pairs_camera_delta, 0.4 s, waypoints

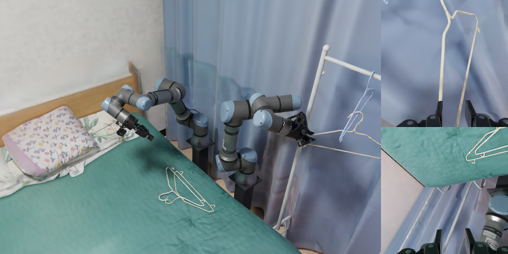R -221 61 1836, 79 61 8, 5 -20 98, 30. L 553 43 1502, 85 25 47, 0 89 -46, 30. Camera 1598, 0 -81 -58

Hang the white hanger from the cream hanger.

R: position x=+0 y=+0 z=+0 rotation rx=+0.1 ry=+0.0 rz=+0.0 grip=-1 | L: position x=-136 y=+60 z=+50 rotation rx=+2.7 ry=+9.3 rz=+20.0 grip=-1
